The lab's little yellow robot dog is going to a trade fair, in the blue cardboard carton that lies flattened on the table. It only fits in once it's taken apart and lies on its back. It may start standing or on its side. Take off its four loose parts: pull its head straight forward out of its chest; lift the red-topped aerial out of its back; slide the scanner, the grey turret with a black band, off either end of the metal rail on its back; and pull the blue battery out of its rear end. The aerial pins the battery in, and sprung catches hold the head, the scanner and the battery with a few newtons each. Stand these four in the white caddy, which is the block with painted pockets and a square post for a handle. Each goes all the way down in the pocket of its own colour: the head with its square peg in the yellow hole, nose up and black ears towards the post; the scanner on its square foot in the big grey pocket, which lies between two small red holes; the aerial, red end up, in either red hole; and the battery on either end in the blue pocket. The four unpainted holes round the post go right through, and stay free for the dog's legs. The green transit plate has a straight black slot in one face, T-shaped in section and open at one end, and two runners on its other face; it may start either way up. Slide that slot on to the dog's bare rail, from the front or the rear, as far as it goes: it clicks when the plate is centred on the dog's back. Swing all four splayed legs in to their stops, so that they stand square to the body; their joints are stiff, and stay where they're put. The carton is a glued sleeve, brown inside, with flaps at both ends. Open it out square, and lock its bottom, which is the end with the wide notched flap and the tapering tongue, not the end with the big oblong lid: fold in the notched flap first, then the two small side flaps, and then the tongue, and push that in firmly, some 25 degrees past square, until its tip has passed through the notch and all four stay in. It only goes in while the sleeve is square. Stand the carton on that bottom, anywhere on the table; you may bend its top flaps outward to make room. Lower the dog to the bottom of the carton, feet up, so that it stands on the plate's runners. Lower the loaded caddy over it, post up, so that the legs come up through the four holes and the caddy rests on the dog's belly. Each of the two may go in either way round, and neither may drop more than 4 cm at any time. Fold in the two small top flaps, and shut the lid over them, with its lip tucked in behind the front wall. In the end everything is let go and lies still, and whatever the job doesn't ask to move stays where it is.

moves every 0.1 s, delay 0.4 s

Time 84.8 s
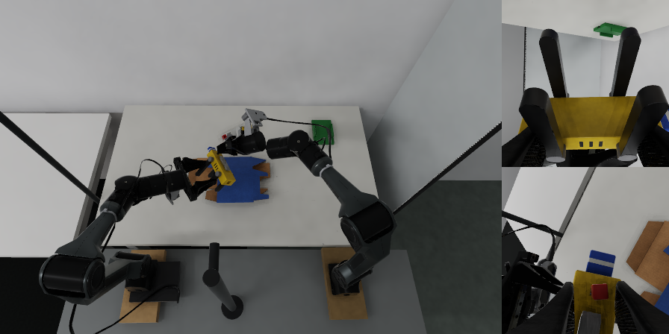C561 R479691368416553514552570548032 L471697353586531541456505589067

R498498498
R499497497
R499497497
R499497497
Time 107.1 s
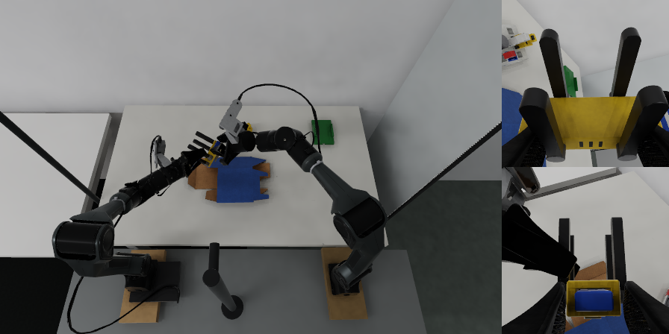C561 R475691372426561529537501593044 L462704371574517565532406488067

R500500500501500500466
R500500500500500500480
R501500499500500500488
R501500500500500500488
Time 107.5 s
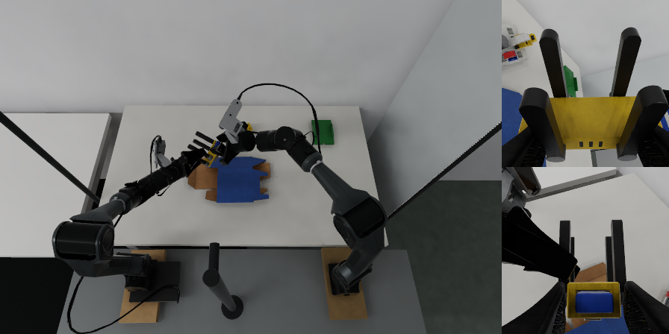C561 R475691372426561529537501593037 L462704371574517565532406488067

R500500499500500500488
R501497499
R502493500
R503492499
R504492498
R503493498
R503494499
R503494499
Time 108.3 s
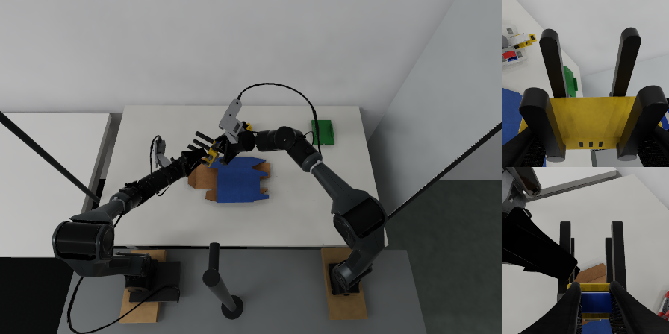C561 R475690372426560529537500593023 L462704371574517565532406488067

R503494499
R503494499
R503494499
R502495499
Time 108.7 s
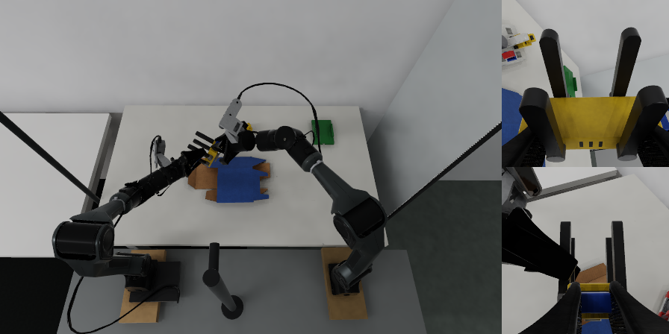C561 R475690372426561529537501593023 L462704371574517565532406488067

R502496500 L499502501
R501497500 L498502501
R500497501 L499502501
R500497501 L499502501
R500497501 L499502501
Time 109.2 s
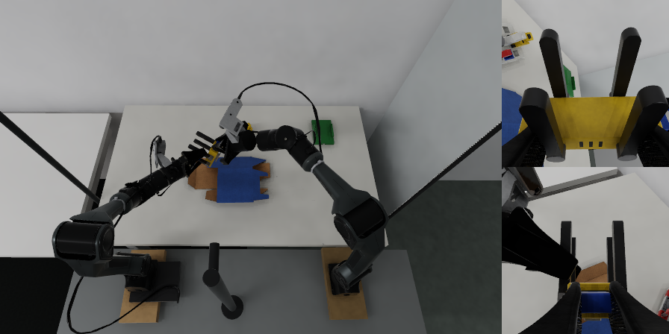C561 R475690371426561528537501593023 L463704371575516564531406488067

R500497501 L499502501
R500497501
R500497501 L499502501
R500498501 L499501501
hold
R498507500 L502496498
R498508500 L502495498
R498508499 L502495498
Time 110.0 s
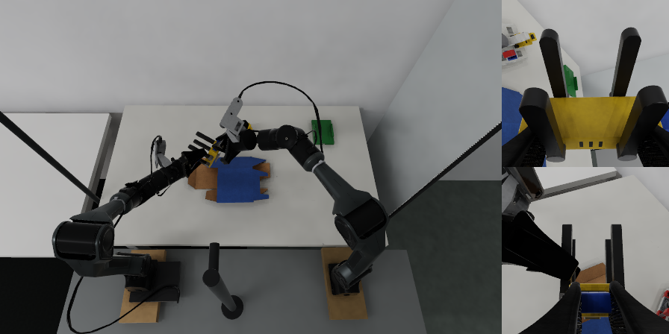C561 R476688372426560529537500593023 L462705371574518565532406489067

R501493500500500500490 L502496498
R505477502502501502490 L502496498
R506472502503501502490 L502497498
R509472497501501500490 L501499499
R513473493498500499490
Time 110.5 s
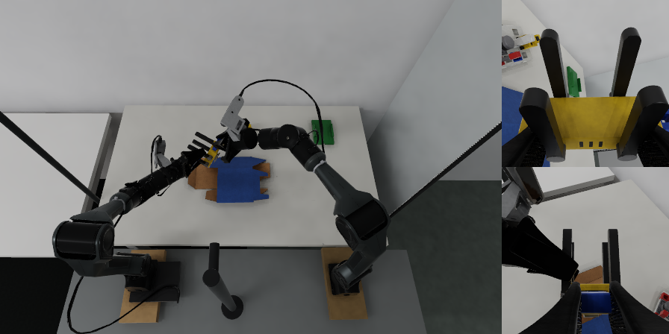C561 R476686372426560530537499593023 L462705371573519566533406490068

R511482492
R508493495
R504499498
R503500501
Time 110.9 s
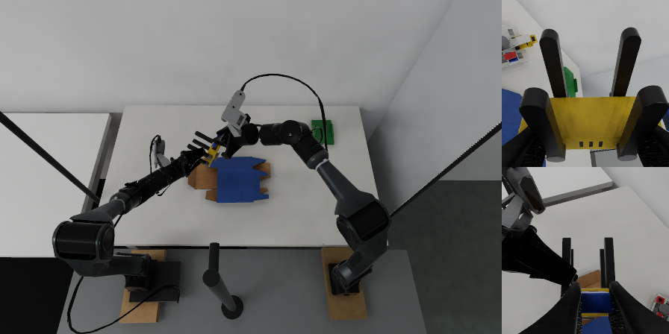C561 R477680372425559531537499593023 L462704371574517565532406489068

R503500501
R503499501
R506498516502504498490
R509496530503506497490
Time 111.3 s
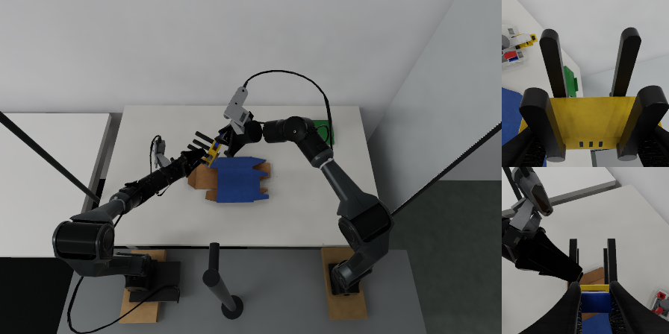C561 R479677370425560529536501593023 L462705371574517565532406489068

R512496541504508496490
R510502536502507496490
R511515534499508493490 L502487500503499498490
R513524533497509491490 L503474500507498497490
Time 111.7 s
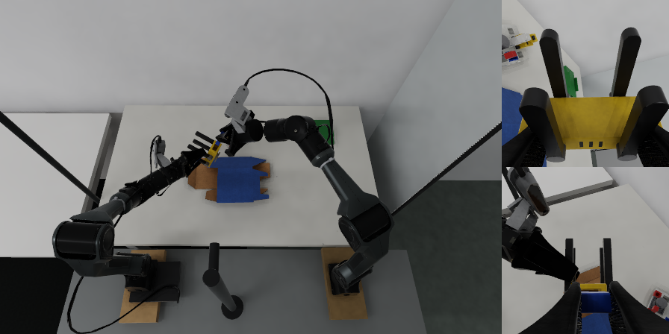C561 R480675372426560531538499593023 L462705371574517565532406489068

R516529536496511490490 L504463501510496495490
R515526530496510492490 L501467504509495496490
R514529526496510492490 L498469508509493495490
R514532524496510492490 L496469511509492495490
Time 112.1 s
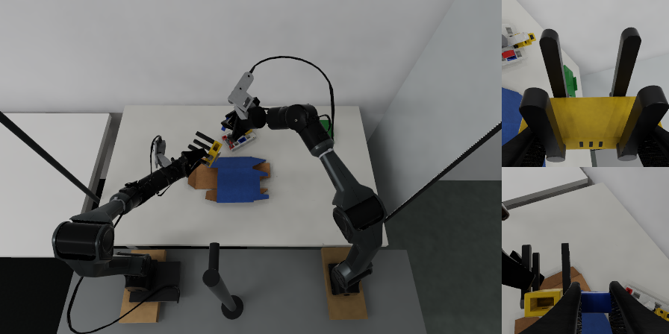C561 R484675383432563538545495589023 L463703370574516565531406487068

R515537524495511492490 L495467512510492495490
R513531520497509493490 L495472511508493496490
R512533519497510493490 L495470510509493495490
R512537519497510493490 L495467511509493495490
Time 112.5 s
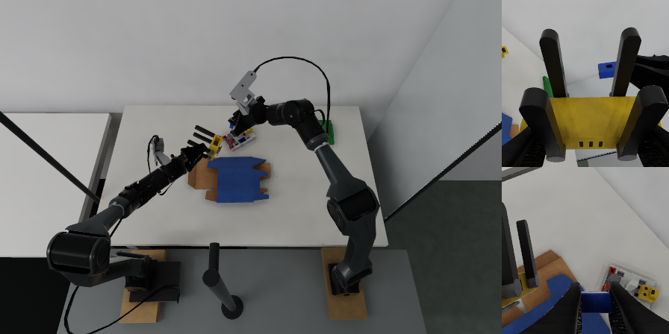C561 R488684391443571540554495584023 L464694370573506568527406479068

R512541520496511493490 L494462512511493495490
R509535516497509494490 L495467510509494496490
R507535515498509494490 L493470509508493496490
R506534516499509495490 L492472509507493495490
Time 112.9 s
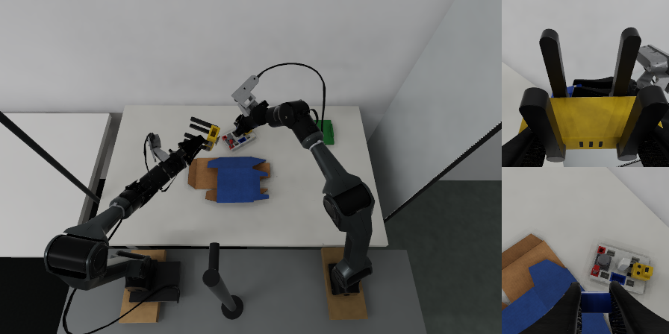C561 R492695396452578540562497579023 L463686373568496573524407473068

R505534516500509495490 L491473509507493495490
R505531515500507495490 L492474508507494496490
R504522512501505496490 L495479506506496497490
R502514513503505498490 L497484503504498499490
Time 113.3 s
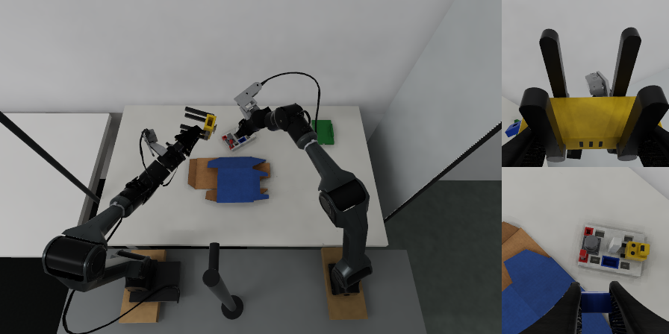C561 R496707400461583539570499571023 L462678376563487577522409466068

R501509514504505499490 L499489501503499499490
R500507515505506500490 L500491500
R501507514505505500490 L500491500
R501505512505504499490 L500492500
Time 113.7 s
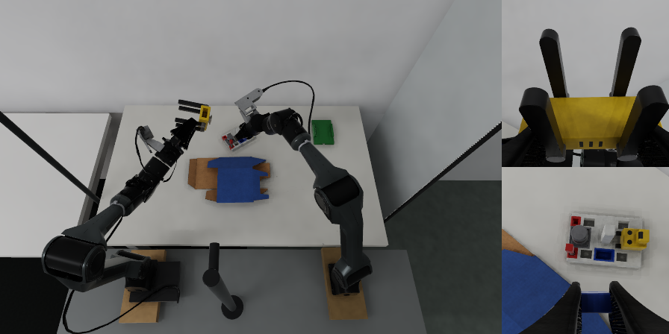C561 R497717403467586539576500565023 L460673379557481580521409463068

R501504511505503499490 L500493500
R500503511505503499490 L500495499
R500502511505503499490 L500497499
R500501509505502498490
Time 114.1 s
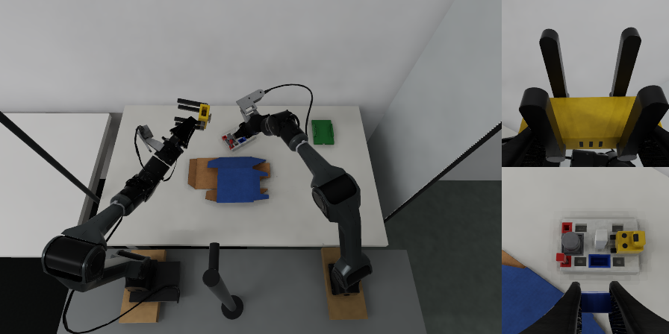C561 R496720406468585541581502559023 L460672379557480580521410463068

R501499507506500498490
R501496506506499497490
R501494505506498497490
R501494504506498497490
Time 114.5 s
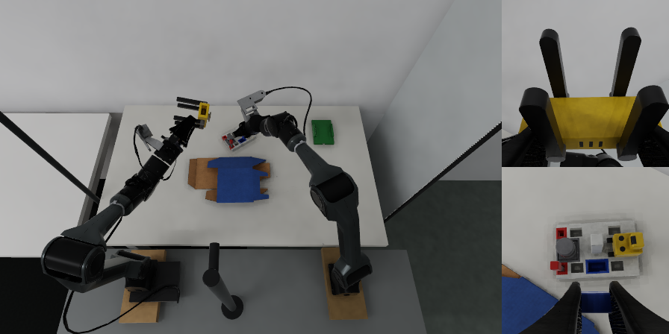C561 R496723408468585542584504554023 L460671379556479580521410462068

R501494504506498497490
R501494504506498497490
R501495503505498497490
R500495502503499498490
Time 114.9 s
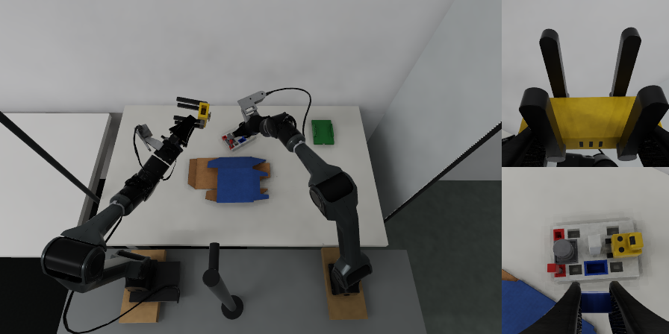C561 R496724409469585543585504553023 L460670379556479580521410461068

R500496501
R500496500
R500496500
R500496500
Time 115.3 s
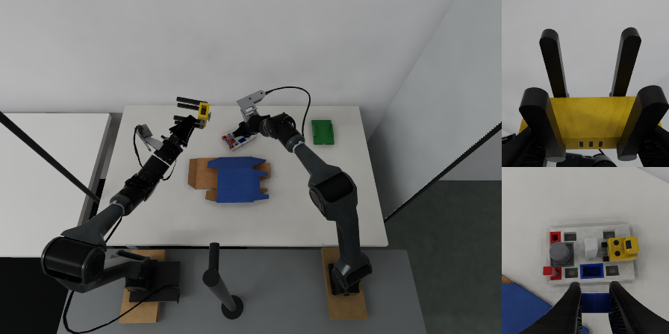C561 R496723410470584545584501554023 L460670379556479580521410461068

R500497500
hold
hold
hold
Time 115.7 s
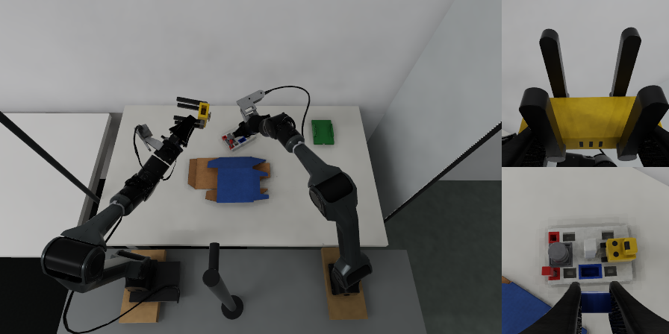C561 R497723410471584546584500555023 L460671379556479580521410462068

R495510509500499500490
R491518516500498500490
R491520517
R494527511498498499490
R497526505497498499490
R497523503497499500490
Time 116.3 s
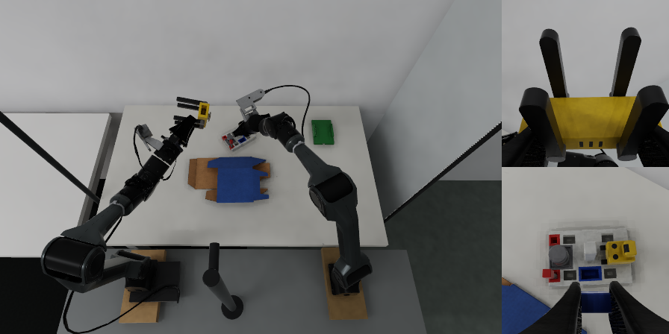C561 R496723411470583547584499555023 L460671379556479580521410462068

R498519503497499500490
R498516502
R498514503
R498512504500500502490
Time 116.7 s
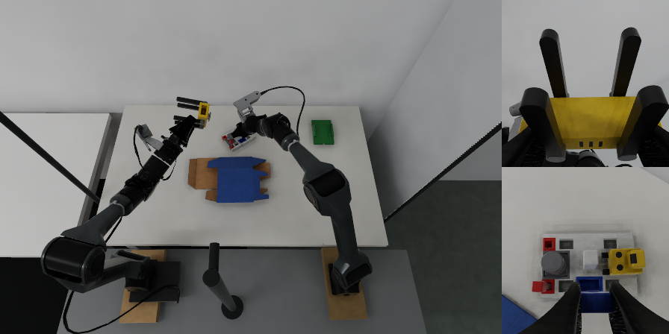C561 R494730414471584545582498557023 L460671379556479580521410462068

R497512505501500502490
R498512505502500502490
R498513505
R499512502
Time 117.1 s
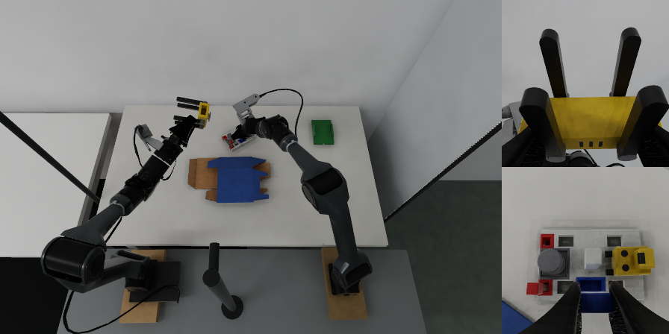C561 R494734415471585544582498558023 L460671379556479580521410462068

R499510501
R500507500
R500506499
R500506499
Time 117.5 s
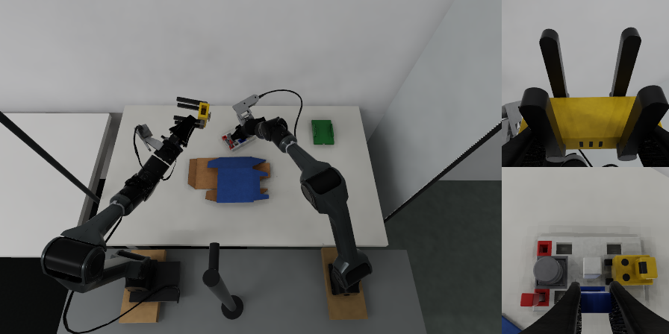C561 R493736417469583546581497558023 L460671379556479580521410462068

R500506499
R500505500
R500504500
R501502500
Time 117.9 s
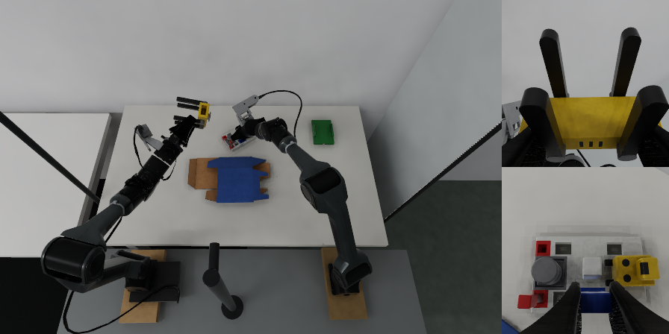C561 R493737417469583546581498558023 L460671379556479580521410462068

hold
hold
hold
R501504500
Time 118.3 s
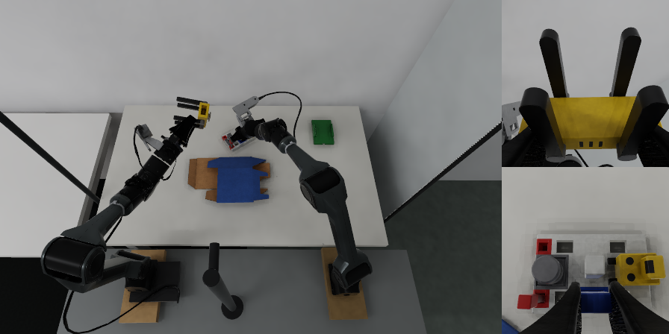C561 R492738416469584545581499558023 L460671379556479580521410462068

R502508499
R502507500
R501505500
R501504501
R501504500
R502504498
